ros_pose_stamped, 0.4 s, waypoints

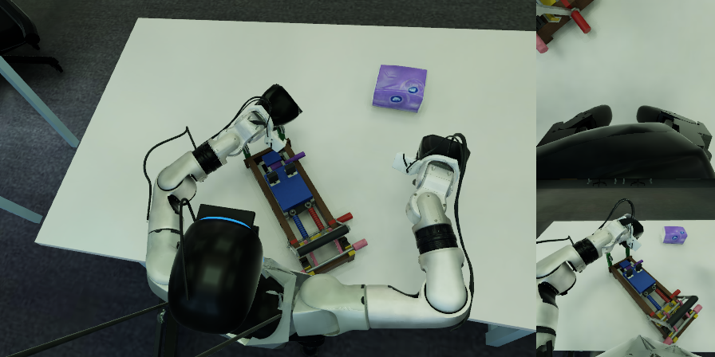R 314 -290 142, -1 28 -96, 100 -2 -1, 25, tips -29 70 128, -28 102 123, -56 44 53. L 424 30 115, 19 16 -97, 62 -79 -1, 13, tips 21 72 121, 26 97 122, 53 40 49. Camera -98 -164 902, 42 21 -88, 20 -97 -14
right_pose: {position: {x: 0.3138, y: -0.2897, z: 0.1423}, orientation: {x: -0.706, y: -0.694, z: -0.097, w: 0.105}}
right_gripper: {position: 0.0245}
right_thumb: {thumb_x: -0.0285, thumb_y: 0.0697, thumb_z: 0.1283}
right_index: {index_x: -0.0284, index_y: 0.1019, index_z: 0.1228}
right_middle: {middle_x: -0.0561, middle_y: 0.0439, middle_z: 0.0533}
left_pose: {position: {x: 0.4243, y: 0.0303, z: 0.1150}, orientation: {x: -0.938, y: -0.323, z: -0.117, w: 0.045}}
left_gripper: {position: 0.0130}
left_thumb: {thumb_x: 0.0213, thumb_y: 0.0722, thumb_z: 0.1208}
left_index: {index_x: 0.0264, index_y: 0.0967, index_z: 0.1219}
left_middle: {middle_x: 0.0527, middle_y: 0.0403, middle_z: 0.0487}

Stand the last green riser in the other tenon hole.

right_pose: {position: {x: 0.3139, y: -0.2900, z: 0.1422}, orientation: {x: -0.706, y: -0.694, z: -0.098, w: 0.105}}
right_gripper: {position: 0.0314}
right_thumb: {thumb_x: -0.0285, thumb_y: 0.0698, thumb_z: 0.1283}
right_index: {index_x: -0.0282, index_y: 0.1013, index_z: 0.1226}
right_middle: {middle_x: -0.0561, middle_y: 0.0439, middle_z: 0.0532}
left_pose: {position: {x: 0.4238, y: 0.0296, z: 0.1078}, orientation: {x: -0.939, y: -0.320, z: -0.118, w: 0.046}}
left_gripper: {position: 0.0000}
left_index: {index_x: 0.0264, index_y: 0.0968, index_z: 0.1219}
